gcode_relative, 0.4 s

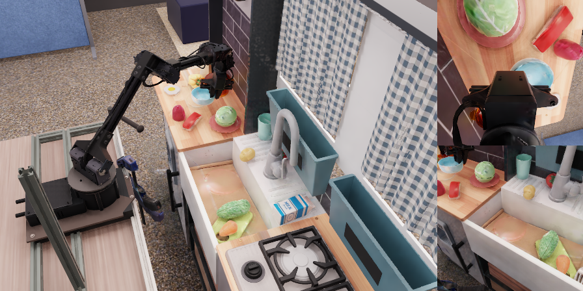R 381 275 54, -14 14 -98, -97 17 16, 6. Camera 55 -650 742, 25 69 -68, 94 -34 0

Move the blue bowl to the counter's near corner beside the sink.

G91 G1 X-16.7 Y-19.9 Z19.3 A0.3 B0.0 C-0.1 S0.0
